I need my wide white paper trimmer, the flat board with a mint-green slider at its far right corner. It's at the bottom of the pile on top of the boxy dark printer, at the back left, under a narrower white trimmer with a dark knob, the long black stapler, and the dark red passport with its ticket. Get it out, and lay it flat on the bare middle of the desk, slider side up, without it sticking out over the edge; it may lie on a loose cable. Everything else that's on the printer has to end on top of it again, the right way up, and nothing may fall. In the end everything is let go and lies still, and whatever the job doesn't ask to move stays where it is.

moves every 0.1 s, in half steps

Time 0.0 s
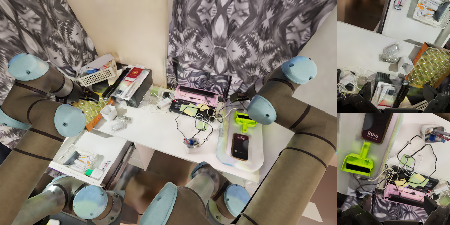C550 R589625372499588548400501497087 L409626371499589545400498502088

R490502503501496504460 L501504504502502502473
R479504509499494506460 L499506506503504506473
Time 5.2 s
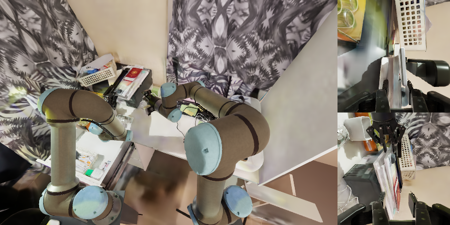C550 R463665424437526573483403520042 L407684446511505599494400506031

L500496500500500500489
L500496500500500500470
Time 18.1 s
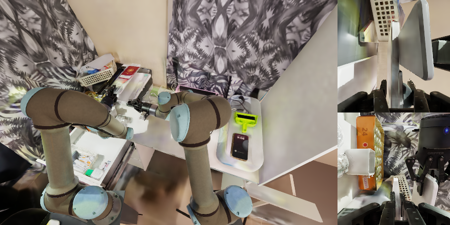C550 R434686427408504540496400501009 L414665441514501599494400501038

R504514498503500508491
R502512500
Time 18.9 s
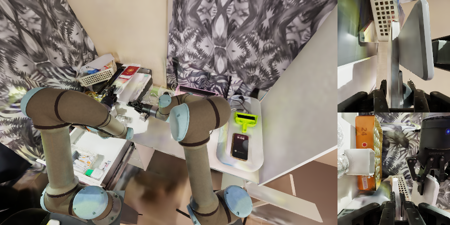C550 R435688427408502540498400500009 L414665441514501599494400501038

hold
hold
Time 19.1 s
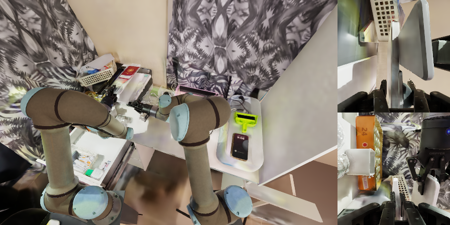C550 R435688427408502540498400500009 L414665441514501599494400501038

hold
R500500500500500500540
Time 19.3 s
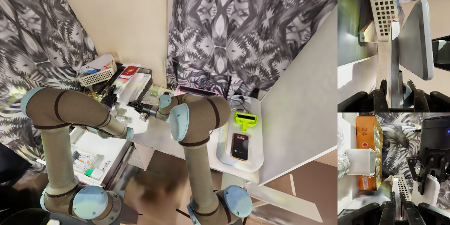C550 R435688427408502540498400500009 L414665441514501599494400501038

R500500500500500500540
R500500500500500500540
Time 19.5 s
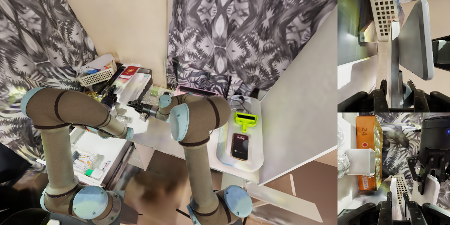C550 R435688427408502540498400500025 L414665441514501599494400501038

R500500500500500500530
R500500500500500500519
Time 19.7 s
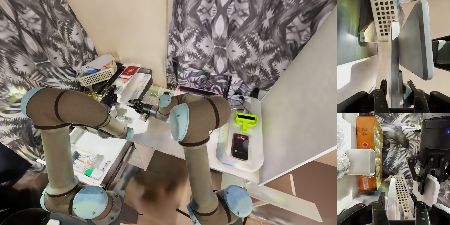C550 R435688427408502540498400500046 L414665441514501599494400501038

R500500500500500500507
hold
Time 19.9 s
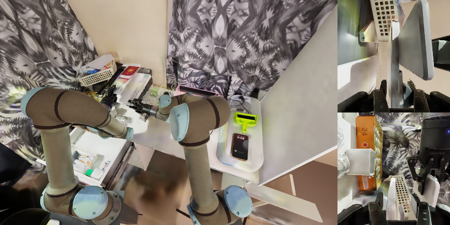C550 R435688427408502540498400500050 L414665441514501599494400501038

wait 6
R504498512
R507498521
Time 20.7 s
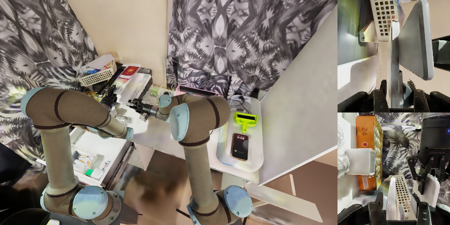C550 R435688428408502540498400501050 L414665441514501599494400501038

R519498552500496500500
R525500571500494500500
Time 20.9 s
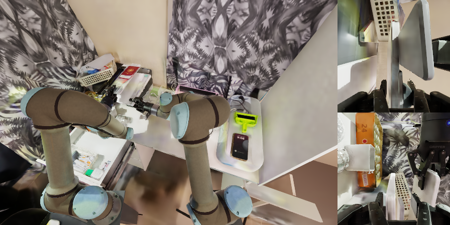C550 R436688430408502539498400501050 L414665441514501599494400501038

R535498598500492500500
R536498606500494500500
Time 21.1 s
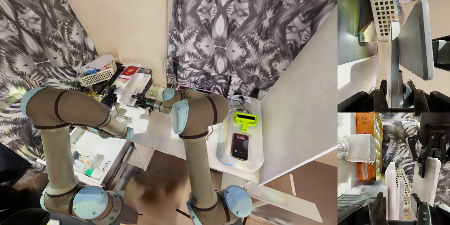C550 R440687442407502536498400501050 L414665441514501599494400501038

R539498616
R537500616500496500500
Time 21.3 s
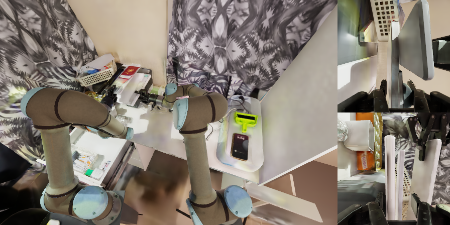C550 R443687452406502535498400500050 L414665441514501599494400501038

R532498607
R529500597
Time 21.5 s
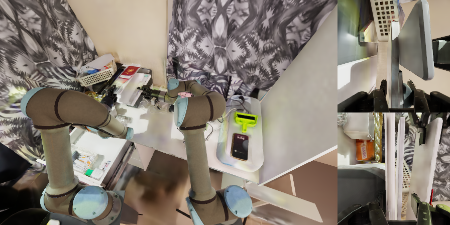C550 R446687462406502534498400500050 L414665441514501599494400501038

R519500566
R514500547
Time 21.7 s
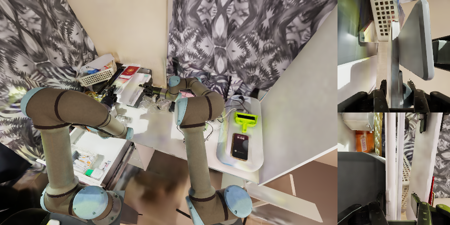C550 R448687468406502534498400500050 L414665441514501599494400501038

R504500518
R503498510
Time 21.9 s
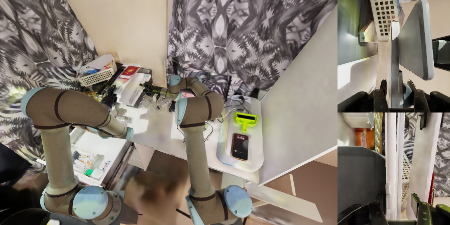C550 R449687470406502534498400500050 L414665441514501599494400501038

hold
hold
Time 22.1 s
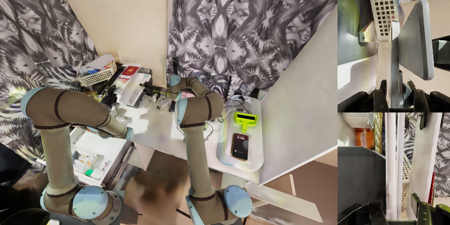C550 R449687470406502534498400501050 L414665441514501599494400501038

R500498500500500500460
R500498500500500500460
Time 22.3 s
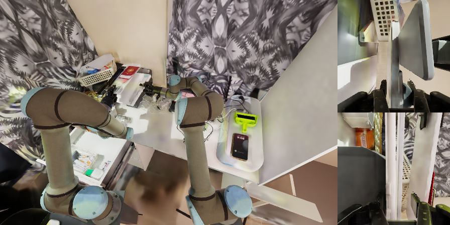C550 R449687470406502534498400501042 L414665441514501599494400501038

R500498500500500500460
R500498500500500500465
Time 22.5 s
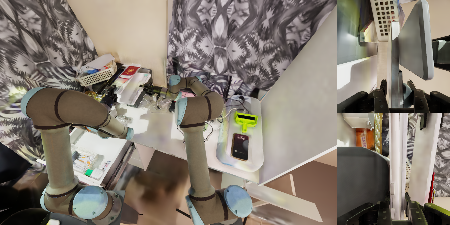C550 R449687470406502534498400501024 L414665441514501599494400501038

R500498500500500500476
R500498500500500500476
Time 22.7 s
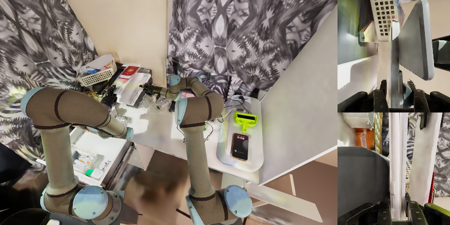C550 R449687470406502534498400501023 L414665441514501599494400501038

R500498500500500500476
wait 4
R499494494499500496490
R500488488497500492490
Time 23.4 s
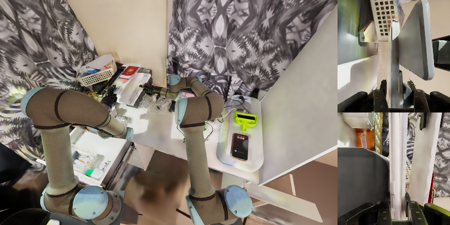C550 R449687469406503534497400501023 L414665441514501599494400501038

R507484463497500492490
R515484444
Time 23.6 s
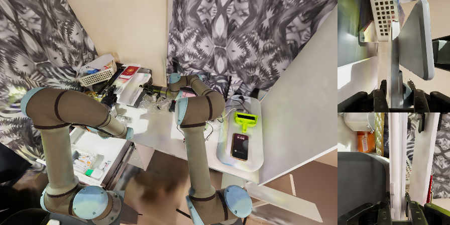C550 R450685466406506534495400502023 L414665441514501599494400501038

R533484423
R546484422502502500490
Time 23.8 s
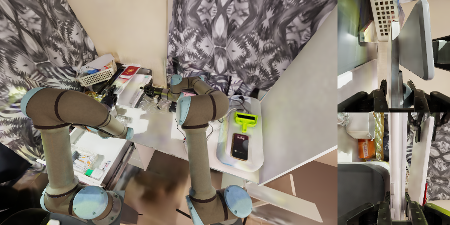C550 R453684459406506534495400502023 L414665441514501599494400501038

R575486426502506502490
R595486436502510502490
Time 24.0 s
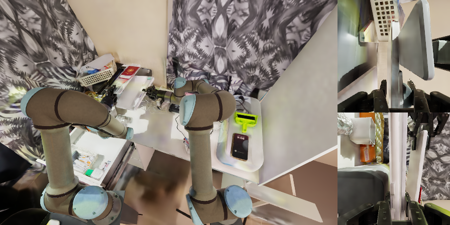C550 R457683453407506535495400502023 L414665441514501599494400501038

R612488443500514502490
R611488441500516502490
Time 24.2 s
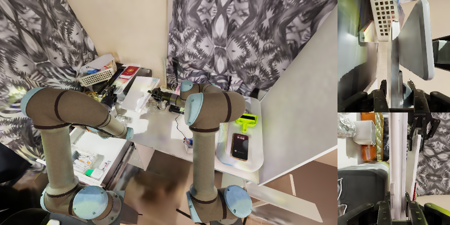C550 R470682447409505540496400502023 L414665441514501599494400501038

R604492432500528502490 L505504505
R593492424500538502490 L507508511
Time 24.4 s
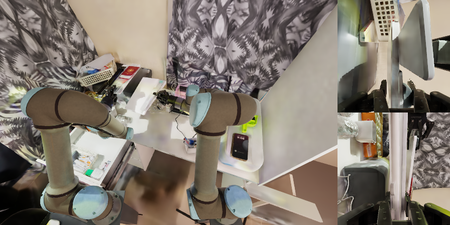C550 R478681442411504545496400502023 L414665442514501599494400501038

R568496419500554500490 L518520528
R550498419498560498490 L525528539
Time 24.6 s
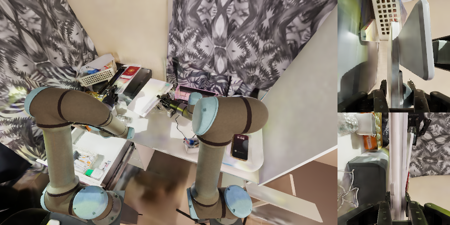C550 R486680433423504563497400503023 L416667444514501599494400502038

R532502417498564498490 L532540546500502500490
R528500422498562498490 L530544545498504500490
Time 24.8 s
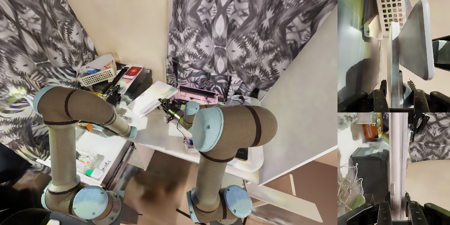C550 R489681426437506577497400505023 L419671449514501599494400502038

R524502432498554498490 L520554532496502501490
R521502443498546498490 L512560519494502501490
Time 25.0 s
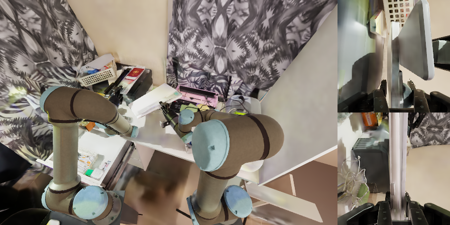C550 R491681419451506587497400506023 L421676452515503599494400504038

R513502462500530498490 L503558506492500501490
R507502473500518500490 L500546502492500501490
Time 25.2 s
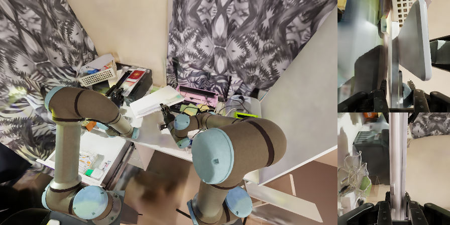C550 R492681416460507591497400506023 L421681452515505599495400506037

R503500490500508500490 L500536500492500501490
R499500496 L500532500492500501490
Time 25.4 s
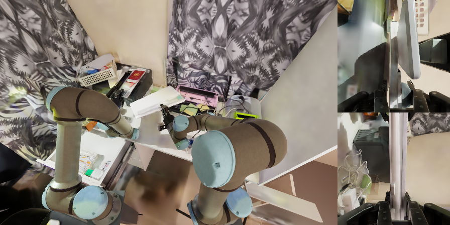C550 R492681415462507592498400506023 L421683452515506599495400507036

R500500500 L500518500494500501464
L500510500496500501465
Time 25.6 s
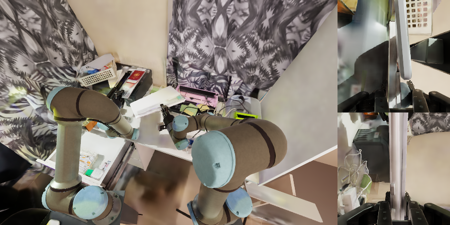C550 R492681415462507592497400506023 L421685452515509598495401509035

L500504498498500500465
hold
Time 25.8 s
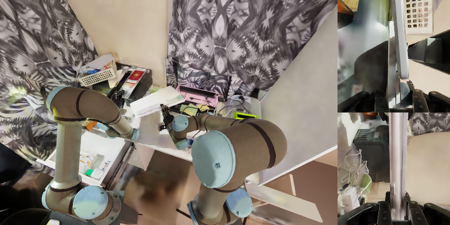C550 R492681415462507592497400506023 L421685452515509598495401510035

hold
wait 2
L500500500500500500526
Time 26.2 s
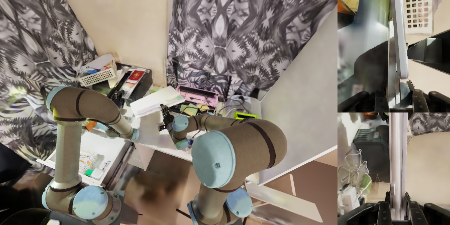C550 R492681415462507592497400506023 L421685452515509598495401510035

L500502500500500500526
L500502500500500500526
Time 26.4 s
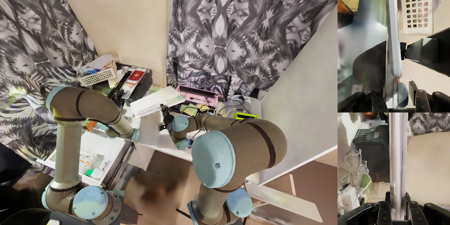C550 R492681415462507592497400506023 L421685452515509598495401510050

L500502500500500500517
hold
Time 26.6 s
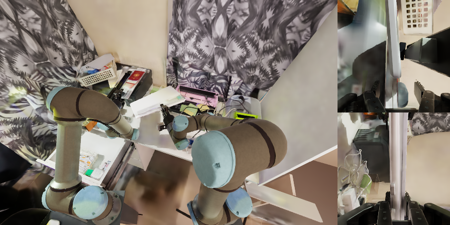C550 R492681415462507592497400506023 L421685452515509598495401510061

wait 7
L499498490
L497498480
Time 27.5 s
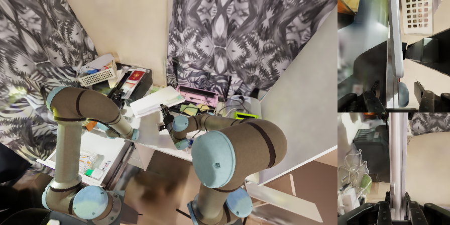C550 R492681415462507592497400506023 L421686451515509598495401510061

L492496453
L489490433
